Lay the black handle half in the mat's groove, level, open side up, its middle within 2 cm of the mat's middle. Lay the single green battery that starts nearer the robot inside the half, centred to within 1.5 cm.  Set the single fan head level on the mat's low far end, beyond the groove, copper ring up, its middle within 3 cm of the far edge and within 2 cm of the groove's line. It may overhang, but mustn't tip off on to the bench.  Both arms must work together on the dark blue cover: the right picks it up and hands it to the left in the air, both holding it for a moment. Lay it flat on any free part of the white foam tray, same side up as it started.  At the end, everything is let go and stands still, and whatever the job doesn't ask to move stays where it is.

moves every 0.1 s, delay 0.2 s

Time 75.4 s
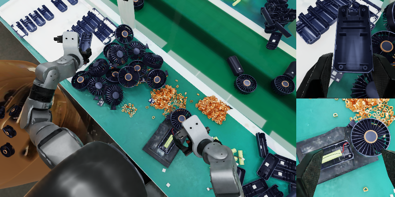C571 R529646272466578552584500555069e550613208 L438647353502560580600499499043e419625277

L471515501498484501490
L474516499498486502490
L475517498498486502490
L474520497497485501490
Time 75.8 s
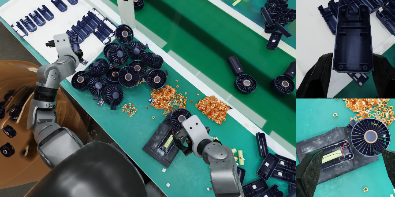C571 R529646272466578552584500555069e550613208 L426652354483563576597498523043e422628277

L482512498498491501490
L485510498499493502490
L487509498499493502490
L487510498499493502490
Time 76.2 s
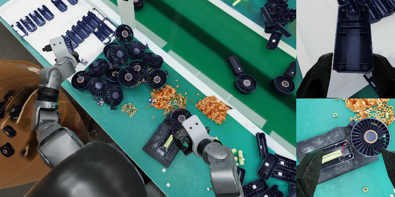C571 R529646272466578552584500555069e550613208 L419657353472565571593499537043e423630277

L489509499499494502490
L490508499499495502490
L491506499499496501490
L491506498499496501490
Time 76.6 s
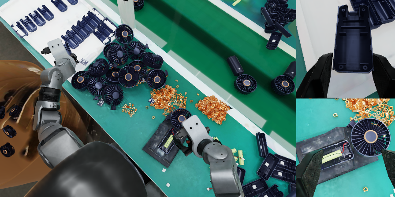C571 R529646272466578552584500555069e550613208 L416660353467565568590499544043e424631277

L491506498499496502490
L493504499499496502490
L495502499499498502490
L497502499
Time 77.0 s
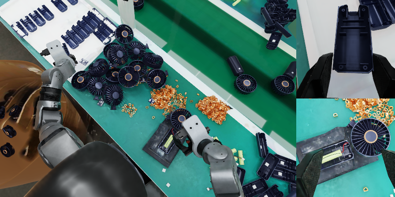C571 R529646272466578552584500555069e550613208 L413662352464566566587499549043e425632277

L498501500
hold
hold
hold
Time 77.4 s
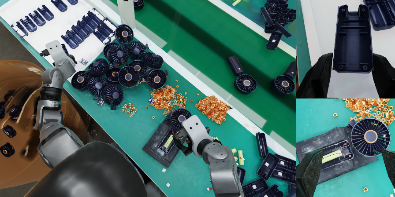C571 R529646272466578552584500555069e550613208 L412663352462566565586500551043e425632278

hold
hold
hold
L500502500
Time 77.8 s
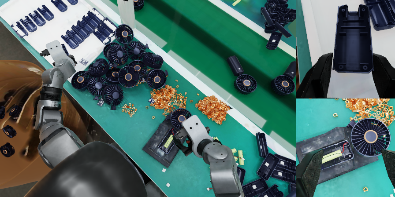C571 R529646272466578552584500555069e550613208 L412663352462566565586501550043e425632278

L501505500
L500506500
L500510500
L501511500
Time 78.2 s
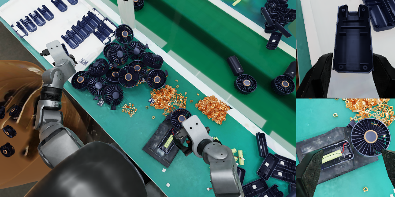C571 R529646272466578552584500555069e550613208 L412663352461565565587501550043e425632278

L501510500
L501510499
L501510499
L501509499
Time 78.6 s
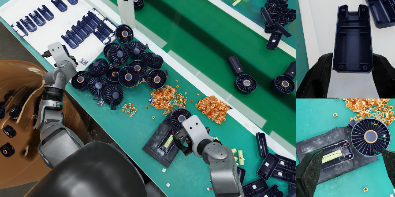C571 R529646272466578552584500555069e550613208 L412666353461565565587502550043e426632278

L501508499
L501509499
L501508499
L501509499
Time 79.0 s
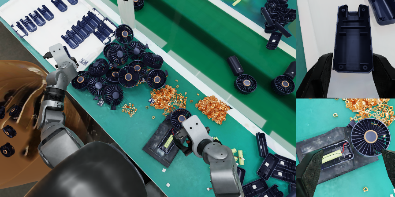C571 R529646272466578552584500555069e550613208 L412668353461565565587502550043e426633277

L501510499
L502509499
L502510499
L501512498
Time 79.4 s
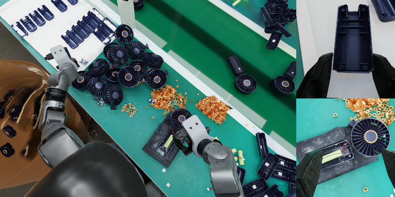C571 R529646272466578552584500555069e550613208 L412670353461565565587501550043e427633277

L500500500500500500490
L500500500
hold
hold
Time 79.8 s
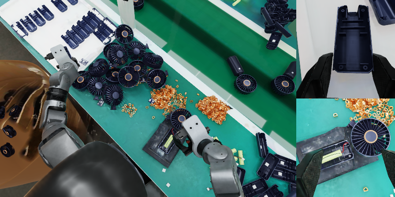C571 R529646272466578552584500555069e550613208 L412670354461563566587501550043e427633278

hold
hold
L501501499500500499514
L500501499500500500513
L500501499500500500511
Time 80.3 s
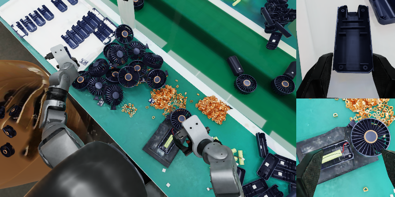C571 R529646272466578552584500555069e550613208 L412670354461564566587502550043e427633278

hold
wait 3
L501489500
L501478499
L505459494
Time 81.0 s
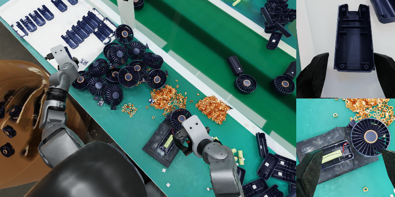C571 R529646272466578552584500555069e550613208 L412670353461564566587502550053e427633278

L507445489
L508459492
L505479496
L501495499
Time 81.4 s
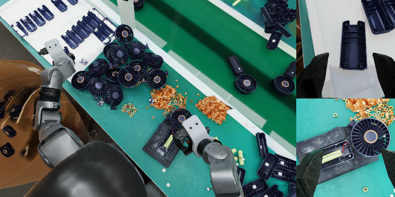C571 R529646272466578552584500555069e550613208 L413657351460564566586502550053e424631277

L500497500
hold
hold
hold
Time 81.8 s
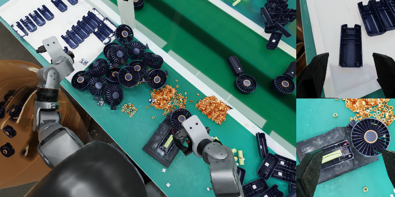C571 R529646272466578552584500555069e550613208 L414654350461564566587502550053e424631277

hold
hold
hold
hold
